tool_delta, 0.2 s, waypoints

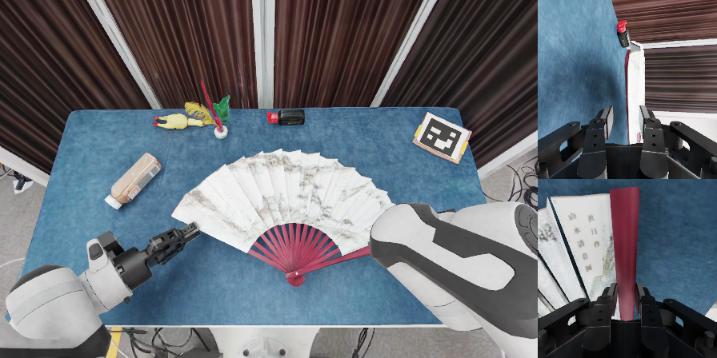R 236 681 124, -26 96 11, 24 18 -96, 21. L -176 664 156, 77 22 61, 20 -98 10, 30. Camera 779, -1 92 39, 100 1 0

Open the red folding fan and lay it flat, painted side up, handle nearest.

R498493508500501499479 L503503467499500500499
